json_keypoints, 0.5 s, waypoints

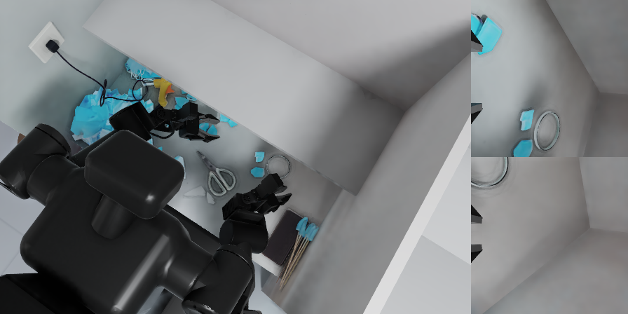R 329 -243 92, 63 -44 -64, -47 -87 14, 20. L 393 63 74, 46 -71 -53, -83 -55 2, 48. Camera 54 -233 1431, 21 13 -97, 54 -84 0
{"right": {"points": [252.9, -189.6, 168.7, 338.0, -225.3, 89.5, 319.4, -259.9, 95.1]}, "left": {"points": [337.3, 148.6, 137.4, 364.4, 44.2, 74.8, 421.1, 81.8, 73.4]}}

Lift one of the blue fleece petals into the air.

{"right": {"points": [252.9, -189.5, 168.7, 338.0, -225.0, 89.3, 319.3, -260.0, 95.0]}, "left": {"points": [281.2, 253.2, 124.2, 297.8, 156.9, 46.6, 357.2, 191.1, 47.0]}}
